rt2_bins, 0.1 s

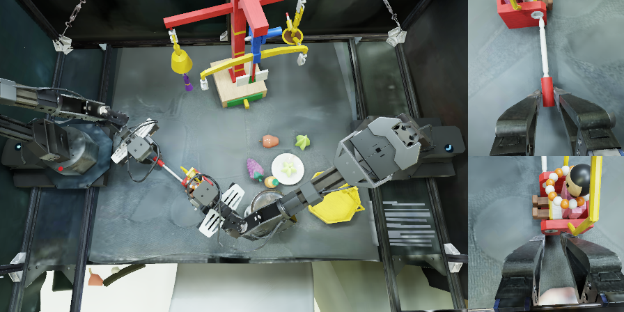R -139 80 32, 45 54 -71, 76 -65 0, 17. L -20 229 33, -35 -45 -82, -74 67 -5, 13. Camera -257 -3 828, 29 0 -96, -2 -100 0

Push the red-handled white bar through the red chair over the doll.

0 128 128 128 128 128 128 188 127 127 128 128 128 128 255
